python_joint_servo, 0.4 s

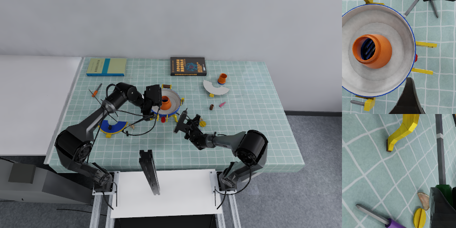R joints 51 89 -31 -93 36 66, 288 -129 99, 79 4 -62, 57 -42 70, 15. L joints -35 87 -79 -15 64 60, 277 57 230, 18 -40 -90, -98 -4 -18, 58. Camera -194 -8 968, 52 -2 -85, -1 -100 2
right.servo_j([0.898, 1.552, -0.533, -1.617, 0.622, 1.158])
right.gripper.move(0.015)
left.servo_j([-0.616, 1.514, -1.385, -0.264, 1.125, 1.053])
left.gripper.move(0.058)

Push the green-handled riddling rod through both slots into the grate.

right.servo_j([0.906, 1.571, -0.555, -1.627, 0.629, 1.165])
right.gripper.move(0.000)
left.servo_j([-0.552, 1.549, -1.408, -0.405, 1.092, 0.969])
